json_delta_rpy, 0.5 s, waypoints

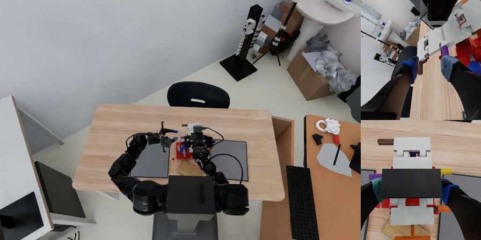R 342 -43 215, 71 2 -70, 5 -100 2, 64. L 352 67 212, 30 -92 -26, -71 -3 -70, 30. Camera -111 17 1246, 47 2 -88, 2 -100 -2

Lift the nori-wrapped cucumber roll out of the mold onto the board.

{"right": {"position": {"x": -99.7, "y": -83.4, "z": -49.1}, "rotation": {"roll": 0.1, "pitch": -0.3, "yaw": 26.8}, "grip": 0.25}, "left": {"position": {"x": 0.1, "y": -0.1, "z": -0.2}, "rotation": {"roll": 0.1, "pitch": 0.0, "yaw": 0.0}, "grip": 0.32}}
